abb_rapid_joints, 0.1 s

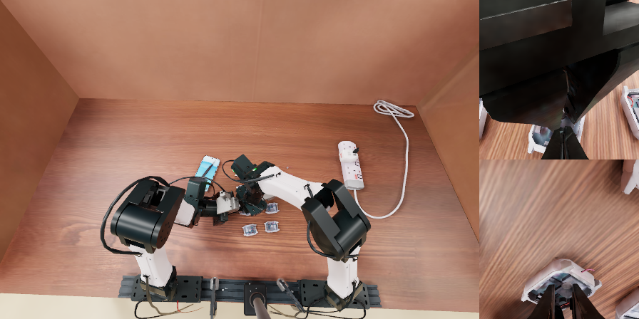R joints 42 119 76 -47 -12 97, 259 18 23, -12 17 -98, -84 -55 1, 12. L joints -15 109 26 30 55 49, 253 45 23, 13 -88 -46, -99 -14 -2, 0. Camera 4 48 859, 48 0 -88, 3 -100 2
T_ROB_R: MoveAbsJ [41.5,118.6,76.0,-46.8,-12.4,97.3], vmax, fine, tool0;
T_ROB_R: g_MoveTo 11.9;
T_ROB_L: MoveAbsJ [-14.7,109.5,25.6,30.3,55.2,49.3], vmax, fine, tool0;
T_ROB_L: g_MoveTo 0.0;

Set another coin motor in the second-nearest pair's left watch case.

T_ROB_R: MoveAbsJ [39.6,111.3,75.3,-47.4,-11.8,96.1], vmax, fine, tool0;
T_ROB_R: g_MoveTo 11.6;
T_ROB_L: MoveAbsJ [-14.8,107.6,25.0,30.1,54.3,49.1], vmax, fine, tool0;
